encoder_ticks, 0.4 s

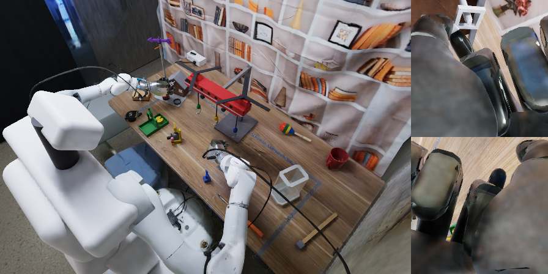R joints -54 -70 -5 -127 -93 49 -19, 457 -133 180, 73 11 -67, 6 -99 -10, 21, tips -41 -145 241, -40 -175 241, -18 -139 143, 9 -133 147, 29 -139 138. L joints 52 63 16 -77 122 1 40, 624 445 108, 86 30 -41, 36 -93 9, 4, tips -9 167 227, -12 178 227, 1 151 133, 23 148 131, 42 154 122. Camera -56 -562 1185, 42 43 -80, 72 -70 0
1439,1257,1993,598,992,2600,1830,21,-41,-145,241,-40,-175,241,-18,-139,143,9,-133,147,29,-139,138,2637,2761,2235,1170,3440,2056,2508,4,-9,167,227,-12,178,227,1,151,133,23,148,131,42,154,122

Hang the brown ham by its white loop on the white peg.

1439,1257,1993,598,992,2600,1830,24,-41,-146,241,-40,-174,240,-18,-139,143,9,-133,147,29,-139,138,2590,2733,2259,1219,3463,2056,2528,0,-9,167,227,-12,178,227,1,151,133,23,148,131,42,154,122
